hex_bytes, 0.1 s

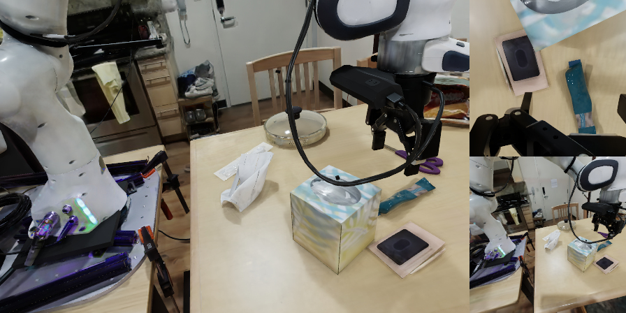R 237 332 434, -2 100 -4, -17 4 98, 88. Camera 478, -9 53 84, 99 17 0

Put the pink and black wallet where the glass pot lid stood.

82F76D825802805796000
